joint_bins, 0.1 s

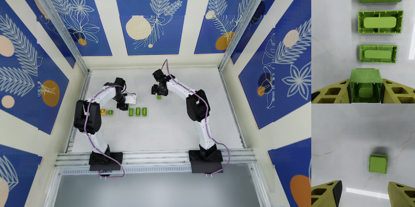R joints 33 127 106 -47 -1 34, 437 -25 79, 30 22 -93, 0 -97 -23, 53. L joints -14 104 74 -54 10 76, 339 195 73, 7 -19 -98, -100 0 -7, 31. Camera -167 -5 965, 51 0 -86, -2 -100 -1

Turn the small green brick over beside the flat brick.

129 132 133 125 132 128 147 128 129 128 127 124 128 1
